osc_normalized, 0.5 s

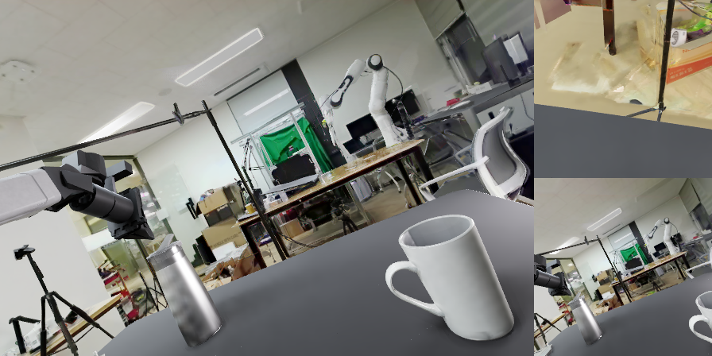R 591 176 276, 86 30 -42, 32 -95 -3, 0. Camera 105 -343 274, 94 35 0, 32 -84 -45

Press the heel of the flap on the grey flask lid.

[-0.251, -0.069, 0.022, -0.051, 0.182, 0.000, -1.00]
